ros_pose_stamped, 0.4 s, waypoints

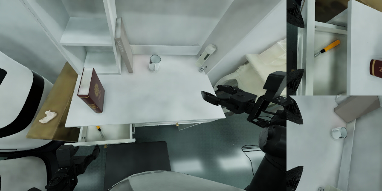R 376 -326 225, 78 24 -58, 29 -96 -1, 92. L 178 301 -56, 60 0 -80, 0 -100 0, 92. Camera 154 42 621, 44 -11 -89, -8 -99 8
right_pose: {position: {x: 0.3759, y: -0.3263, z: 0.2250}, orientation: {x: -0.879, y: -0.127, z: -0.453, w: 0.072}}
right_gripper: {position: 0.0924}
left_pose: {position: {x: 0.1785, y: 0.3012, z: -0.0563}, orientation: {x: -0.949, y: 0.000, z: -0.315, w: 0.002}}
left_gripper: {position: 0.0924}

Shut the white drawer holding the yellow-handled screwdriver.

left_pose: {position: {x: 0.2633, y: 0.3032, z: -0.0517}, orientation: {x: -0.941, y: -0.001, z: -0.339, w: 0.002}}
left_gripper: {position: 0.0921}
